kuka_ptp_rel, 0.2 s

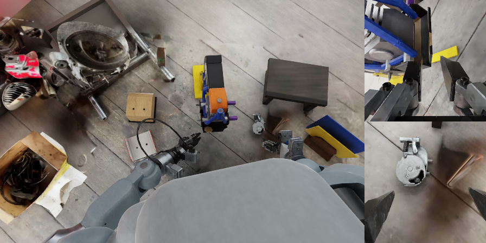R joints -96 18 -11 108 72 15 34, 216 -398 113, 56 -11 -82, -14 -99 3, 88. L joints 69 -54 24 -99 44 0 10, 278 -78 159, 41 -75 -52, -70 12 -71, 22. Camera 102 32 1203, 24 -5 -97, -22 -98 0

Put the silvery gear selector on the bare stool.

R: PTP_REL {A1 1.08, A2 3.36, A3 -0.14, A4 -0.56, A5 -1.06, A6 0.07, A7 1.43}
R: GRIP(96.0)
L: GRIP(22.6)
